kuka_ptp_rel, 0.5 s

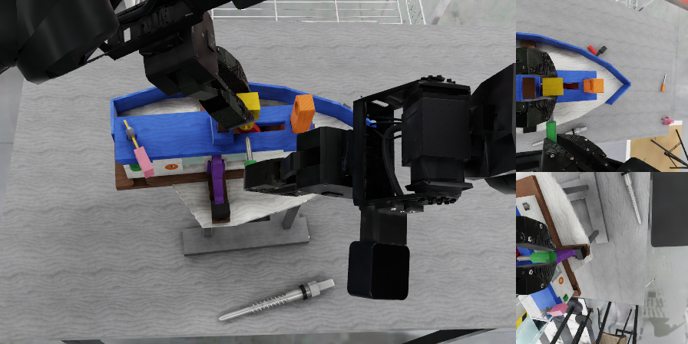R joints -70 -60 69 -121 21 -26 60, 395 -60 276, 21 50 -84, -5 86 50, 15. L joints -88 25 -74 -95 49 68 -47, 485 -50 305, 2 -50 -86, -100 -5 0, 24. Camera 153 3 867, 40 -10 -91, -6 -99 8

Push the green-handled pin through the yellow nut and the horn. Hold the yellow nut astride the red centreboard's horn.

R: PTP_REL {A1 0.60, A2 0.60, A3 0.58, A4 1.34, A5 1.44, A6 -0.61, A7 -1.09}
R: GRIP(0.0)
L: PTP_REL {A1 0.86, A2 0.04, A3 -0.30, A4 0.00, A5 -0.30, A6 -0.61, A7 0.52}
L: GRIP(0.0)
